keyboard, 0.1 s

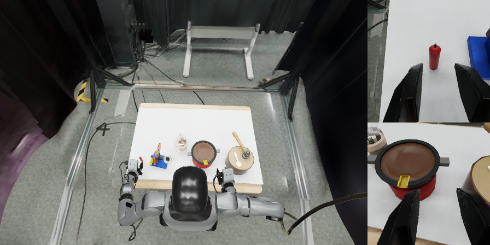R 194 1037 318, -15 43 89, 99 1 16, 37. L -265 1147 394, 15 51 85, 99 0 -17, 33. Camera 1224, 0 87 50, 100 0 0

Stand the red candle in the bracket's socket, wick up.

L> f3 w4 x1
